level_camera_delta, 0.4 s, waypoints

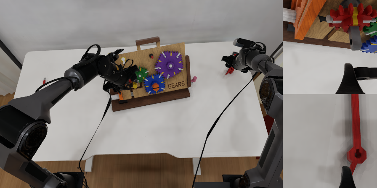R 388 790 491, 16 91 37, 91 1 -41, 42. L -87 666 351, 31 93 18, 85 -36 38, 48. Camera 873, -5 91 41, 100 6 0

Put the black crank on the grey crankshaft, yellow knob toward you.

R500500500500500500499 L496504510496502506456
